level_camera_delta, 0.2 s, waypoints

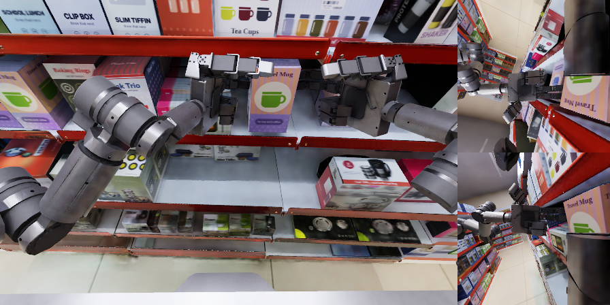R 202 279 450, -98 -7 -18, 14 -89 -43, 162, tips -100 4 163, -215 -171 105, -196 -198 102, -51 -80 41, -34 -101 42. L 75 280 452, 98 -6 -16, 13 86 49, 168, tips -105 4 160, -208 188 96, -185 212 95, -47 84 40, -29 103 40. Base. Camera 560, 1 75 66, 100 -1 0

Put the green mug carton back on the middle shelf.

R504506518501500500500t500500500i500500500m500500500r500500500l500500500 L504508517500499500500t500500500i500500500m500500501r500500500l500500499 B500500500
